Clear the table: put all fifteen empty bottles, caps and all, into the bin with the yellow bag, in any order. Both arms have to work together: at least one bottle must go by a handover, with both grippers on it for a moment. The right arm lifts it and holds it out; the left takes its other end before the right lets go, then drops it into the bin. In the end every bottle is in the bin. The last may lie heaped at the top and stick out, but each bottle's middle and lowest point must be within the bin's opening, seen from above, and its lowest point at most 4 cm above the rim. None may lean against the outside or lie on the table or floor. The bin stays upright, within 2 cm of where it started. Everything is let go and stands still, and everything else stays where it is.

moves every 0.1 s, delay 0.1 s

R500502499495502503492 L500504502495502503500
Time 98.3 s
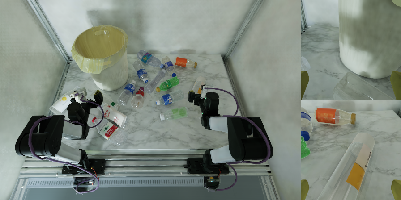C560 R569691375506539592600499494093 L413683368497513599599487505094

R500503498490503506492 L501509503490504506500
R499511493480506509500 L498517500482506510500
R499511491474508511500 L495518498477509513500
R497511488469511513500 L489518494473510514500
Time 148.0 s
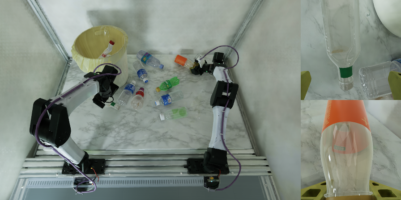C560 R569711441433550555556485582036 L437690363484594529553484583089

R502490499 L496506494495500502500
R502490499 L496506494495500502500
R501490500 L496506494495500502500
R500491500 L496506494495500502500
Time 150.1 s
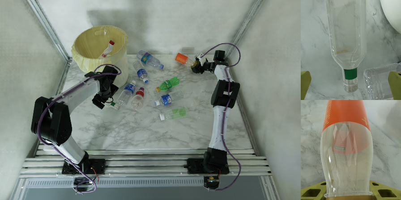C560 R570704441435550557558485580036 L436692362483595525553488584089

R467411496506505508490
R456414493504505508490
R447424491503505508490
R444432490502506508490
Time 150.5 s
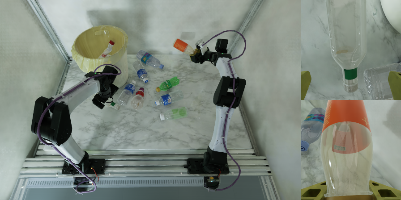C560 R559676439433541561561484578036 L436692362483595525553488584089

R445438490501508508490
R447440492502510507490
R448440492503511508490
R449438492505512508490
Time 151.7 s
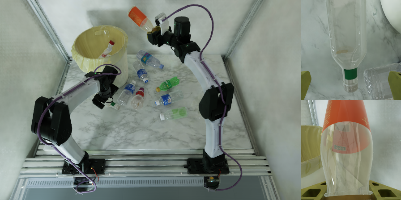C560 R492624419427517566566494575036 L436692362483595525553488584089

R431479497505512512490
R428491496504511512490
R430507497503511511490
R433517497502510510490
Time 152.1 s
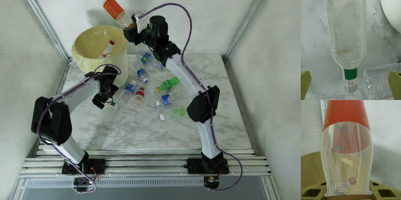C560 R466613410425505566566496575036 L436692362483595525553488584089

R445527501501509507490
R455531504501508506490
R472529508500508504490
R483523511500507503490
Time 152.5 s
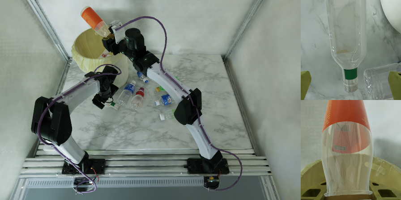C560 R444621402423503564564499577036 L436692362483595525553488584089

R498509512501507503490
R506498511502507502490
R507497511502507502490
R506498510502507502490
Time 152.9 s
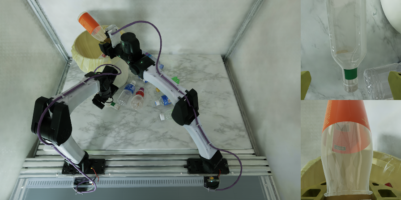C560 R441625401423504563563499577036 L436692362483595525553488584089

R506498510502507502490
R506498510502507502490
R506498510502507502490
R506498510502507502490
R506498510502506502490
R504499508501505502490
R503501506501503501490
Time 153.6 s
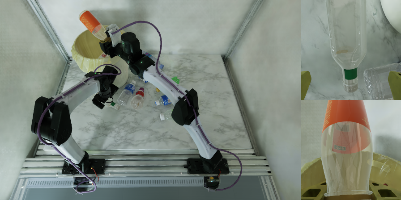C560 R442623403425502566566499575036 L436692362483595525553488584089

R501503504
R500505503
R499506502
R499507502
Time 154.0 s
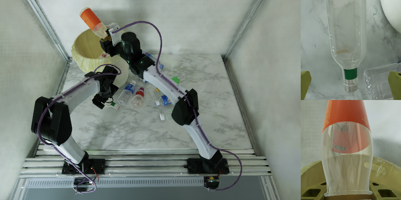C560 R443622404427500568568499573036 L436692362483595525553488584089

R499507502
R499507502
R499507502
R499507501
R499507501
R499507501
R498506501
R498505500
R498504500
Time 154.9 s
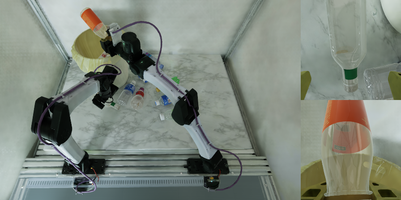C560 R443623404427501568568499573036 L436692362483595525553488584089

R499502499
hold
hold
hold
R500500499499500500540 L500508508502496499500
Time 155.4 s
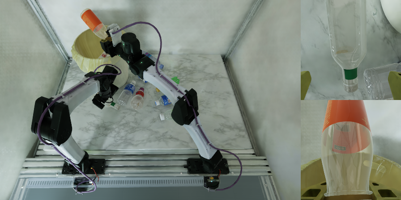C560 R443624404427501568568499573036 L436692362483595525553488584088

R500500499499500500540 L501516516503492497500
R510486490499497497540 L498531515501491498500
R520473480499495493520 L496541511499491498500
R537473472496492487515 L496541506500495499500
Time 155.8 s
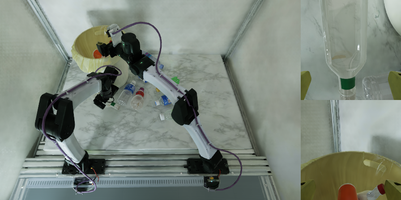C560 R443626404426504568568499574082 L436697364482596523550489586088

R553463465495490484507 L497539500
R571459470497490484500 L498532497499498499500
R580466478498491485500 L498526496499499500500
R573511501495493483467 L498519496
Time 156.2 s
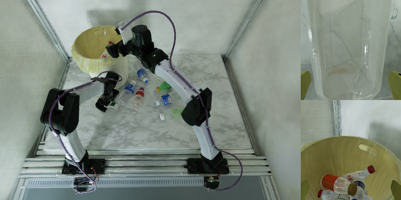C560 R459621400425520563563495577092 L435708365481596520548491587088

R560554520491495482467 L497515492498499500500
R548577528489495482482 L497510493498499500479
R543583527488494483500 L497507494498499500479
R540576526490494486500 L499503495498499500460
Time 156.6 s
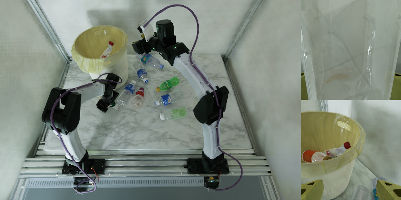C560 R482632410430535562563491577060 L434711364481596520547491588074

R540570525492494488500 L501498497499500500460
R539564525494494489500 L501498498499500500460
R538559526496494490500 L501497498500500500460
R536562525495494491500 L496486495501501501460
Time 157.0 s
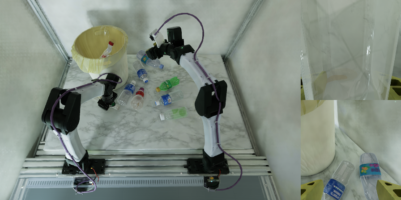C560 R498655421435549558562490577060 L434711364481596520547491588051

R535562524495494492500 L491475492502503502460
R531558521496494493500 L483456485504504503490
R528554519497494495500 L476438479507504504490
R520545514497495496500 L472419478511504505490
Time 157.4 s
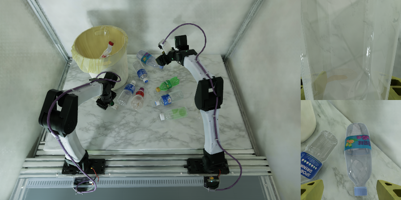C560 R512679430441560554562491578060 L433705364482596523549489587051

R513538510497495497500 L471412478513505506490
R506524505498496499500 L471411479514506507490
R501514502498496500500 L472408483515506508490
R497497499500497501500 L475406489517507508490
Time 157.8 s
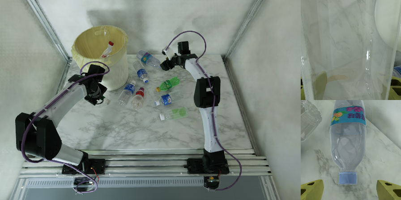C560 R519694434443565551562492578060 L426678359482591538552476582051

R495485497501497502500 L478406493518508509490
R495484496501497502500 L482412504518509509490
R495484496501497502500 L486417514518510510490
R495484496501497502500 L491416529521512510490
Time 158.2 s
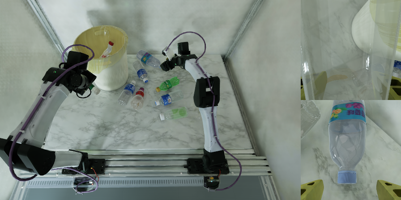C560 R519695435443565551562492578060 L421650361482581557559463572051

R495484496501497502500 L496413541523513510490
R495484496501497502500 L501419555523514512490
R495485496501497502500 L506425564523516512490
R496485497 L512434575524518514490
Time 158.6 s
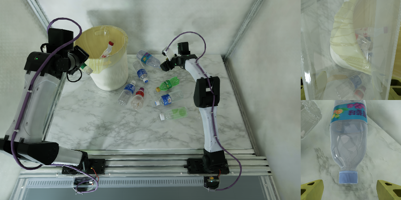C560 R519695434443565550561493579060 L419624373483565574569455556051

R497485499 L516438583527520516490
R498485500 L520462589525522520490
R499485501 L523482591524523523490
R499487501 L522503578520521523490
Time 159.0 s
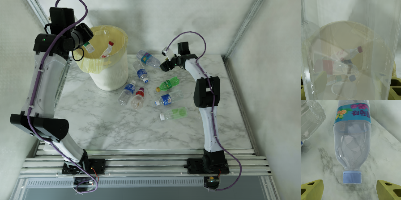C560 R518695433441565549560495580060 L423615398488550586584459535051

R500490502 L521512565519519522490
R500495501 L516515544515515517490
R500500501 L513514531512511513490
R500503500 L510508520509508507490
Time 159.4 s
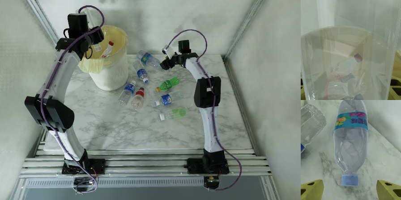C560 R518691434441563550560492580060 L427628415494545589595476518051

R500504500 L507507513506505504490
R500504500 L505494506506503500490
R500504500 L503484502507501498490
R500504500 L503482502507500498490
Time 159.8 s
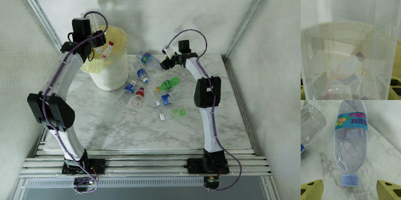C560 R518691434441563550560492580060 L428633417495545589597481515051

R500503500 L503482502507501498490
R500503500 L503482502507501498490
R500503500 L503482502507501498490
R501503500 L503482502507500498490
R501503500 L503482502507501498490
R500503500 L503482502507500498490
R500503500 L503484501506500498490
R500503500 L503486500505500498490
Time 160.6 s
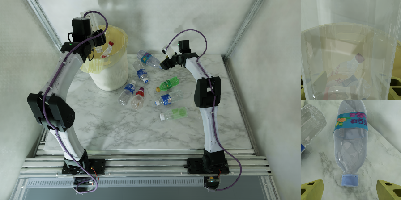C560 R518691434441563550560492580060 L428632418495543590597480515051

R500503500 L502489499504501499490
R500503500 L501491498
R500503500 L501493498
R501503500 L502496497
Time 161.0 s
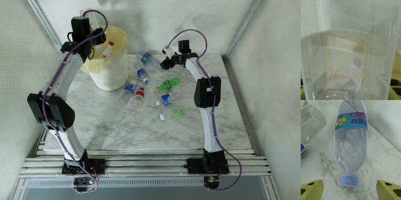C560 R518691434441563550560492580060 L428630419496540591597479514051

R500503500 L501497496
R500502500 L500498497
R500503500 L500500498
R501503500 L500503500
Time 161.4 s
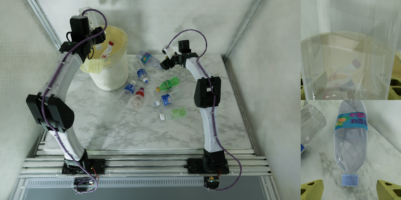C560 R518691434441563550560492580060 L428628418496539592597478513051

R501502500 L500506501
R500503500 L500506501
R500502500 L500506501
R500502500 L500505501
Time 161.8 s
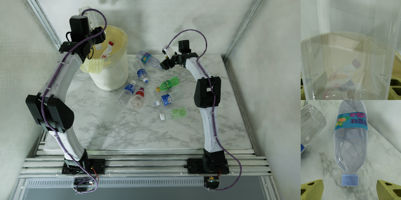C560 R518691434441563550560492580060 L428628418496539592597478513051

R501502500 L500504501
R500502500 L500503501
R500502500 L500503501
R500502500 L500503501
R499510508502502500500 L500503501499500500540
R497518516504504500500 L500503501499500500540
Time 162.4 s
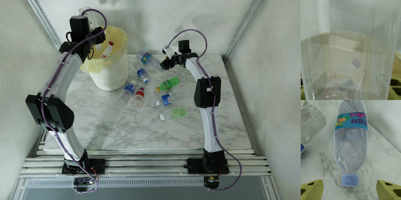C560 R518691434441563550560492580060 L428628418496539592597478513053

R495531518503505500500 L498495486498499504536
R494545518502505500500 L497486471496499508505
R494554510499504500500 L496486451492500513500
R494554503498502499500 L495485435489501517500
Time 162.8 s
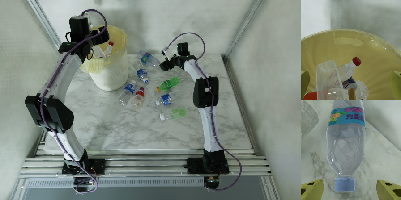C560 R518698437442562552561491579060 L428628415496541591597480514091

R495546499497502499500 L500490422489504518500
R497542499497502499500 L502497417488506518500
R498535499497502499500 L507512418489509516500
R499531498497502499500 L511521423490511514500
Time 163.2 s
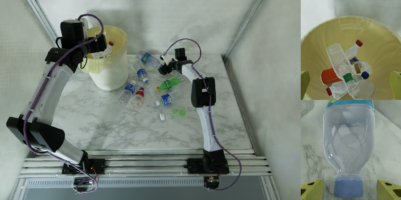C560 R516707437442563551561493579060 L430621393497545589599491508091

R499526498497502499493 L517533434493514510500
R499524498498502499493 L522538445496516507500
R499523498498502499489 L527548461497518504500
R499524498498502499493 L533550475500520501500
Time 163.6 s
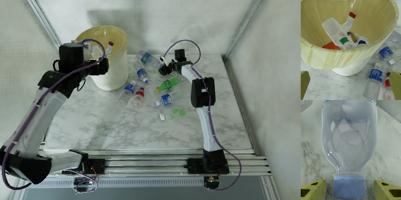C560 R516709437442563551561493579052 L435632371505552585600498495091

R499523498497502499490 L538561491498520500500
R499522499498502499493 L541570502497521499500
R500511500499501499460 L539570508497520499500
R500499502501501500460 L537569511497520498500
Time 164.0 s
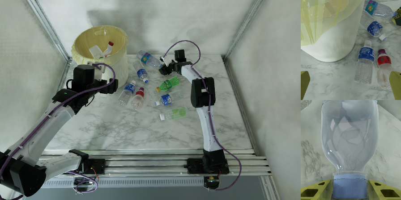C560 R516710436442563551561493579034 L445655365520559578598496478091

R500498501500500500472 L533565511496518498500
R500498501500500500472 L530561510496516498500
R498467507507503504472 L523553507496513499500
R496436512513506508490 L517548505495510500500
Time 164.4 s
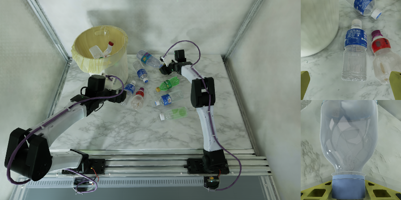C560 R516710437442563551561493579028 L452679367531566568594491466091

R494415507516510513490 L511536501495507502500
R493394502519512516490 L506528499495505503500
R491373496522514519490 L503514498497503503500
R491363493523514521490 L501505498499502503500
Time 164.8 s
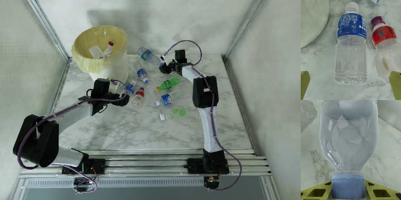C560 R515700434441557557568496573028 L454690367534570563592489463091

R492366488522515522490 L501503498499502503500
R493374485519515522490 L501503498499502503500
R490376483518514522490 L501503498499502503500
R487375482518513522490 L501503498499502503500
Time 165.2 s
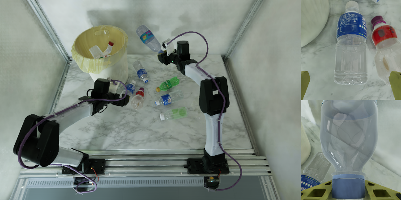C560 R511668430440537571576499564028 L454690367534570563592489463091

R479386481516510520490 L501503498499502503500
R472399479513507518490 L500503498499502503500
R460426484509503513490 L499503499
R450443489507501509490 L499503499
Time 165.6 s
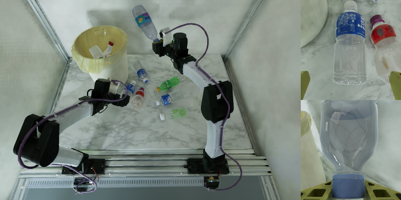C560 R501644424440521577580505560028 L455690367534571562592490461091

R442446485508498506490 L499502500
R436454483507496504490
R431471481505495501490
R427481481505494500490
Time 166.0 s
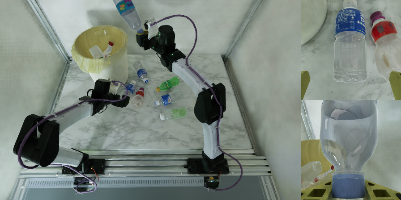C560 R479625417433508574574504567028 L455691366534572561591491460091

R429492481505495500490
R433499482506495500490
R446505486505496500490
R458507490505498500490
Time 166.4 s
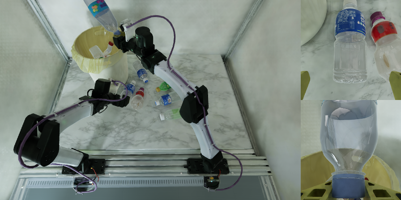C560 R453623408425504566566502575028 L455691366534572561591491460091

R474506496504500500490
R485502499504501501490
R499491501504502501490
R507481500504503502490
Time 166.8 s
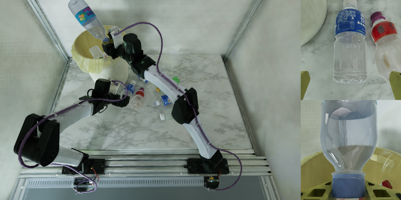C560 R442629404421505562562502579028 L455691366534572561591491460091

R509478502504503503490
R509479501504503503490
R508479501504503503490
R508479500504503502490
R507479500504503502490
R508479500504503502490
R507479500504503502490
R506480499504502502490
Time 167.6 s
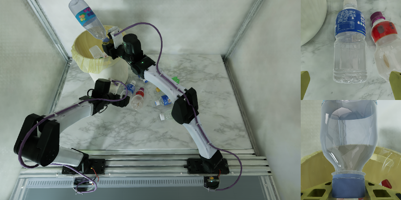C560 R442629405422505563563501578028 L455691366534572561591491460091

R506480498504501503490
R505480498504500503490
R504481497503500503490
R504484498503500502490
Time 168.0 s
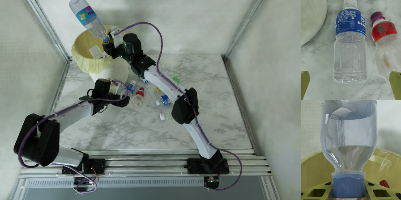C560 R443628405423504563564501577028 L455691366534572561591491461091

R503488499502500502490
R501493500
R501498501
hold
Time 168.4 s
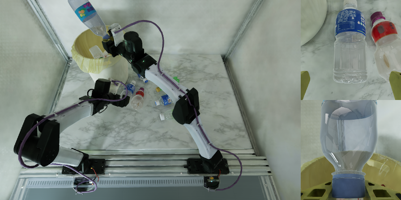C560 R444624404423502564564500577028 L455691366534572561591491461091

R500503502
R500503501
R499504501
R499504501
R499503500
R499504500
R499503500
R499504500
R499504501
R499503500500500500540 L502504510504499498500
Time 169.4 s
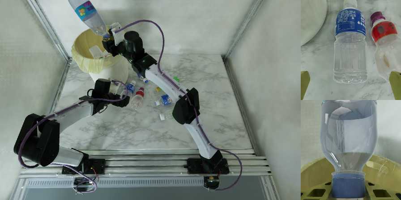C560 R444623404423501564564500577028 L455691366534572561591491461091

R499503500500500500540 L503508520507497497500
R511493495492503501540 L503520522507497497500
R524484490484507502528 L501530519505496498500
R541490485472512502522 L499535510502497499500
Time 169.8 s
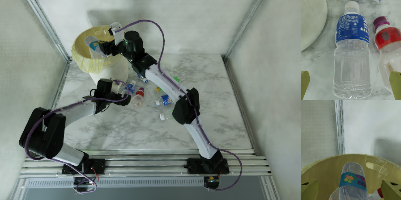C560 R445622404423501564564502577077 L456695371534569564592491461091

R553499481463517501510 L497537502
R562514481457520500500 L496532497499498500500
R566529483454522499500 L496527496498499500500
R565551489453523498493 L496521495498499500500
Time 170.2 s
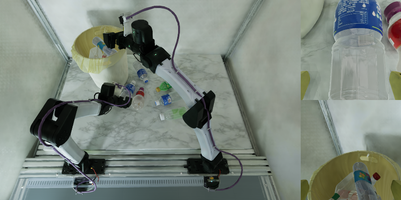C560 R460609397432512572573524564092 L456706373532571563592492462091

R564565494453524498493 L496518493497499500500
R560581499454524497500 L496513492498499500494
R557589501455524497500 L496510493498499500494
R554600503455525496500 L496508493498499500481
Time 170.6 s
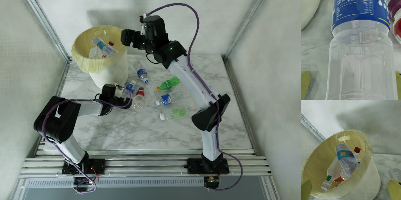C560 R479618397447538576582546534086 L456709373532571563592492462088

R553605502454525495500 L496507493498499500484
R553596499457525497500 L497504495498500499460
R553594499458525497500 L499500497499500499460
R551595499458525498500 L499500497499500499460
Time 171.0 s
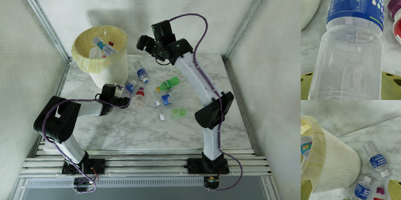C560 R496635399463562569585553497086 L456709373532571563592492462063

R549595497458524499500 L500499497499500500460
R548592494459525501500 L500486496499502501460
R547585492461525502500 L502473494500503502460
R545582491462525503500 L505458487499505503490
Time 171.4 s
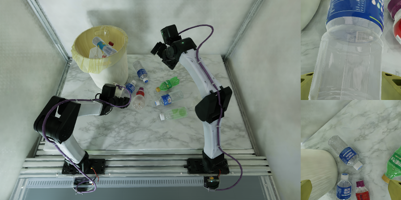C560 R514655403479581555578548459086 L456708373532572562592492463062

R543583490462525504500 L507446481500507504490
R538585489463523503500 L510432478501509505490
R535585487464522503500 L510427476502510505490
R526576486469517502500 L509424476502510505490
